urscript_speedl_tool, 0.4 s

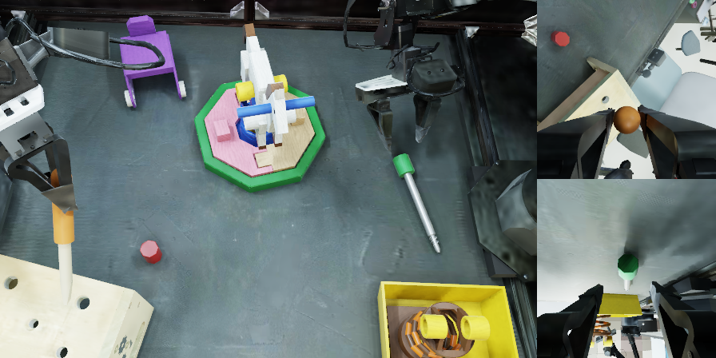R 256 644 389, 19 73 -66, 97 -1 26, 50. L -191 434 185, 38 80 -46, 55 -59 -59, 19. Camera 699, 4 90 44, 100 -5 0

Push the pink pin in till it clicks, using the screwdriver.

speedl(in_tool([0.001, 0.001, 0.000, 0.00, 0.00, 0.00]), a=5) # right
rq_move(38) # right
speedl(in_tool([-0.032, 0.032, 0.005, 0.12, 0.05, 0.70]), a=5) # left
rq_move(255) # left
